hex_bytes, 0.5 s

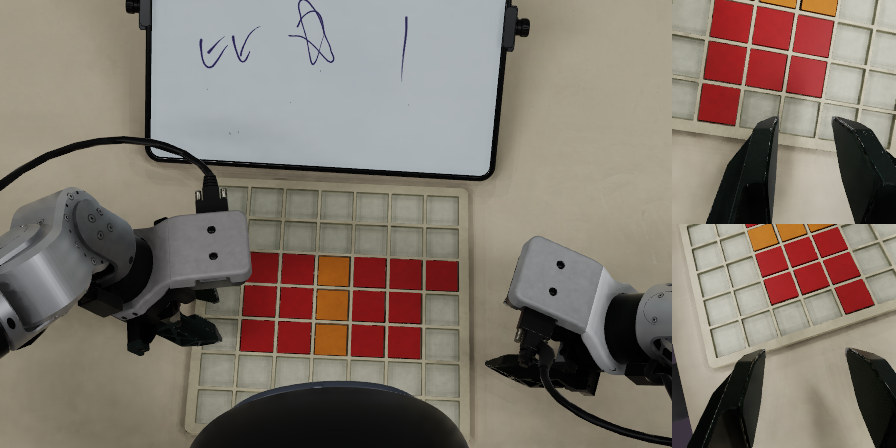R 144 809 255, -65 73 21, 33 3 94, 49. L -82 818 270, 49 87 -3, 11 -9 -99, 30. Camera 864, 2 92 39, 100 -2 0

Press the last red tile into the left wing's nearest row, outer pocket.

7D188D67078B7FA87D0056F37E563F9499906E15B9
